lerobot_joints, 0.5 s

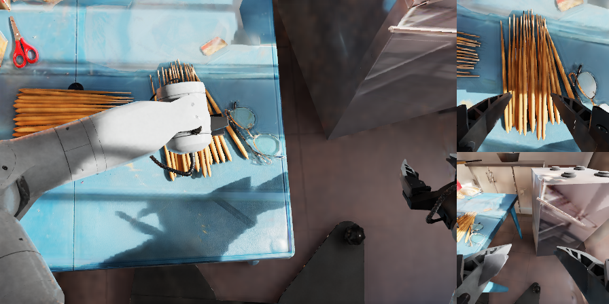R joints -118 -80 124 -134 -1 50 47, 356 -303 158, 78 22 -59, 25 -97 -3, 79. L joints 21 -49 5 -98 -144 10 71, 416 135 34, 20 5 -98, 25 -97 0, 70. Camera 97 30 1099, 26 2 -97, 8 -100 0
{"right_j1.pos": -118.1, "right_j2.pos": -79.6, "right_j3.pos": 123.7, "right_j4.pos": -133.6, "right_j5.pos": -1.1, "right_j6.pos": 49.7, "right_j7.pos": 47.4, "right_grip.pos": 100, "left_j1.pos": 20.8, "left_j2.pos": -49.0, "left_j3.pos": 5.5, "left_j4.pos": -98.4, "left_j5.pos": -143.7, "left_j6.pos": 9.9, "left_j7.pos": 71.5, "left_grip.pos": 89}

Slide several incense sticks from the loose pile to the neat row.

{"right_j1.pos": -118.1, "right_j2.pos": -79.6, "right_j3.pos": 123.7, "right_j4.pos": -133.6, "right_j5.pos": -1.1, "right_j6.pos": 49.7, "right_j7.pos": 47.4, "right_grip.pos": 100, "left_j1.pos": 20.5, "left_j2.pos": -49.5, "left_j3.pos": 7.2, "left_j4.pos": -97.6, "left_j5.pos": -143.5, "left_j6.pos": 9.2, "left_j7.pos": 69.9, "left_grip.pos": 88}
